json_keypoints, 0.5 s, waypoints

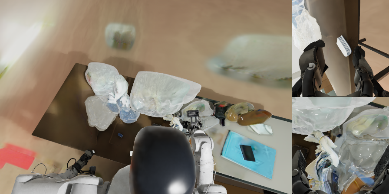R 462 -250 227, 82 11 -57, 13 -99 1, 120. L 222 420 23, 77 -40 -49, -43 23 -87, 47. Camera 33 29 1273, 48 2 -88, 6 -100 2
{"right": {"points": [364.3, -262.5, 294.8, 453.0, -180.2, 226.5, 471.8, -319.2, 227.4]}, "left": {"points": [129.5, 468.1, 81.4, 207.7, 427.4, -6.7, 236.8, 412.1, 51.7]}}

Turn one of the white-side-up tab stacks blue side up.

{"left": {"points": [130.6, 466.8, 80.9, 219.1, 420.4, 13.8, 227.7, 415.8, 31.3]}}
